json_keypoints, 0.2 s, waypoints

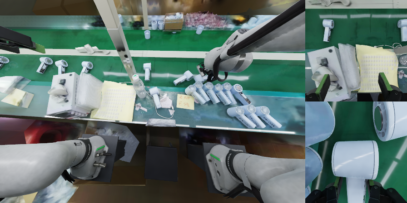R 539 -352 2, 0 0 -100, 94 35 0, 50. L 352 451 389, 48 1 -88, 3 -100 0, 91. Camera 108 7 597, 35 5 -94, 7 -100 -3
{"right": {"points": [538.4, -352.4, 121.5, 505.8, -364.8, 1.4, 571.8, -340.2, 1.7]}, "left": {"points": [294.1, 449.3, 494.4, 353.1, 395.1, 389.2, 350.1, 505.9, 388.8]}}

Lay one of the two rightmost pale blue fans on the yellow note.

{"right": {"points": [538.4, -352.6, 121.6, 524.8, -357.9, 1.5, 552.9, -347.4, 1.6]}}
